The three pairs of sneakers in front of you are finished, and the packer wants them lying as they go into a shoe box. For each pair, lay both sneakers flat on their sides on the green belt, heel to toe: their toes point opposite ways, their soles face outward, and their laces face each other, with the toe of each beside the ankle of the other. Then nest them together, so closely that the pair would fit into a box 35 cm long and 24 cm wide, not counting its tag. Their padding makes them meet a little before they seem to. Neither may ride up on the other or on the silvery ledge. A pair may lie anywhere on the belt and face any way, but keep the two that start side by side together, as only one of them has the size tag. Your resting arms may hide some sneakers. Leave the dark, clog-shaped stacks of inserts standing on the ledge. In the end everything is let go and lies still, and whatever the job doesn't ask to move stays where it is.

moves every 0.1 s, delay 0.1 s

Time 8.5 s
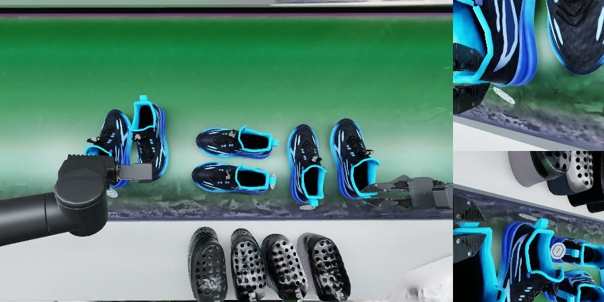C583 R598682242434575491487500599016e624602174 L407689250467594490505491400018e381584218

R533488514511488488490 L498498494502500483490
R533489514511488488490 L497498494502500483490
R533492515511489488490 L497498494502500484490
R534493516512489488490 L497499495502500484490
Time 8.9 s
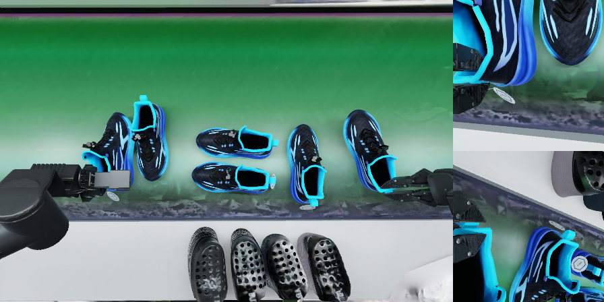C583 R612679246450586492468491594016e625600178 L407689247490599493502493400018e370582198

R534495516513489489490 L497499495503500484490
R533496516513489489490 L496499495503499484490
R534496517513490489490 L496500495502499484490
R534495518513490490490 L496501495502500484490
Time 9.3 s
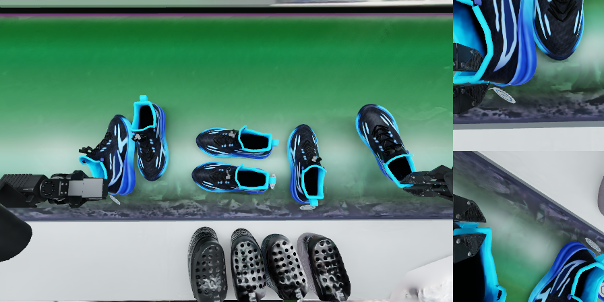C583 R626679250467595499450483585016e624601183 L407689244514599496500496400018e366583180

R534495518513490490490 L495502495503500484490
R533494519514490490490 L495503493503500484490
R518492516510495495490 L496503494501499490490
R518491517510495496490e503488505 L497503494501500490490
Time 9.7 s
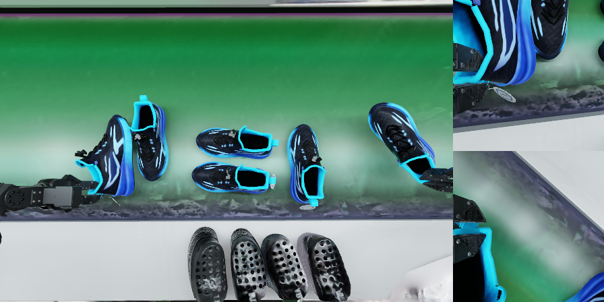C583 R640680254482598510435481573016e622601190 L406689243534594500499501400017e366583171

R527497515512490492490e506483499 L500503493502501486490
R538494514513488488490 L496506490502500484490
R537493517515487488490 L495507490502500484490
R537497516515487487490e509480477 L496507491502500484490
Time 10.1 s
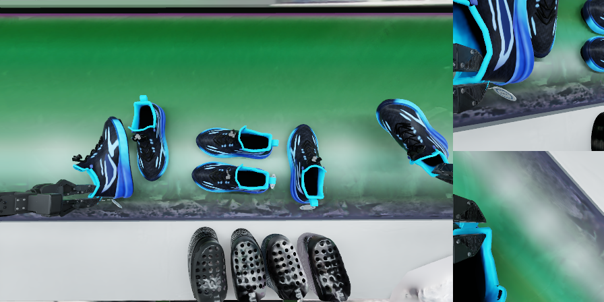C583 R651680259489597523424477561016e624597189 L406690240553585503498505400017e366584172

R535502511513487487490e508481477 L496507490502500485490
R533513503510488488490 L495508489502501485490
R530519504511489490490 L495509488502501485490
R517512504507493494490 L495509490500501492490
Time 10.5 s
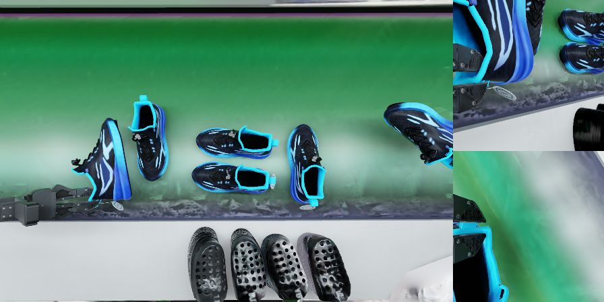C583 R665682265500591541411481542016e626593181 L405691239571570508500511401017e367587183

R514515504507494496490 L495510488500501493490
R520518511511491494490 L499506492502500489490
R518520505508494495490 L498509490500501492490
R513522505507495496490 L497514486499502494490
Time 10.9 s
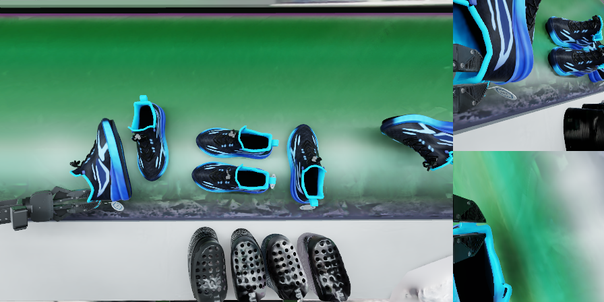C583 R673689267502586551406484530015e626596179 L404693237580559510501514401016e372597194

R514520510509494496490 L499512492501501493490
R511519507507496498490 L501513492501501495490
R506516507505498499490 L500515489
R504512509504498499490 L500512496
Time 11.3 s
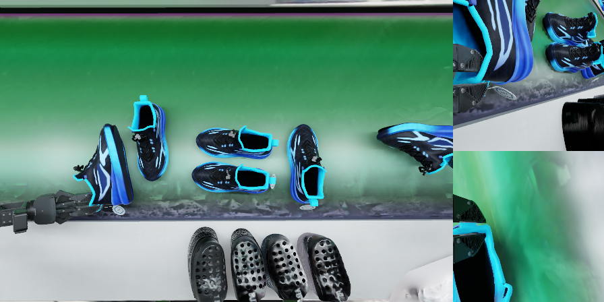C583 R678697267502582558403486522015e623604182 L404697235584553509501515401016e377611196

R503512507503498499490 L501510499501500498490
R503508507503499500490 L500507499e512523490
R500504506 L501505498
R498505505 L499503500
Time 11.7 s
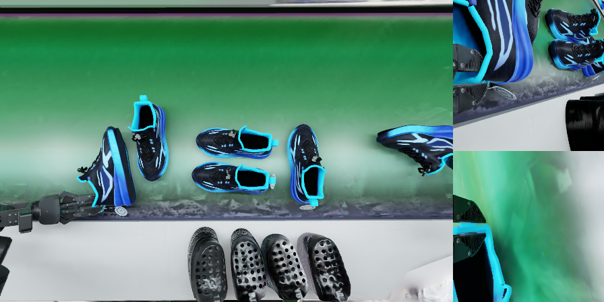C583 R680702269501579561403487519015e620608188 L404701234585552508501514401016e383621193

R498506503 L499503502
R498507502 L499504501
R497508502 L499504501
R497508502 L499505501
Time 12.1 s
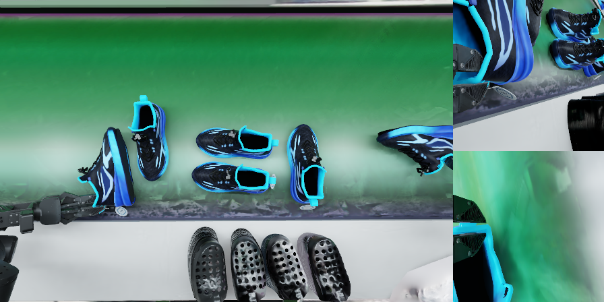C583 R681703269501579561403487519015e619610190 L404703234585551508501515401016e385624192

R496505503 L500503501
R497504504 L501503501
R497505503 L501504501
R496504504e498502501 L501503501
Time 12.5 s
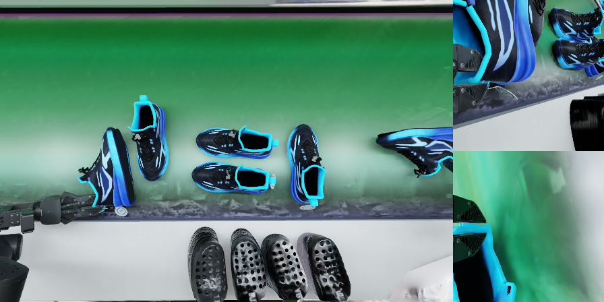C583 R681705269501579561403487519015e617611193 L403704234585552509501515401016e388628191

R496502504 L502502501
R497500504 L503501501
R497500504 L503500501
R497500503 L503500501
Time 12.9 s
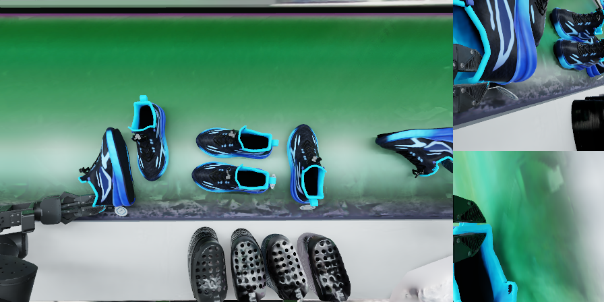C583 R680706269501579561403487519015e617611194 L403705234585552509501515401016e391630191

R498500502 L502500501
R499499502 L502500501
L502500500
L502500500e497498500
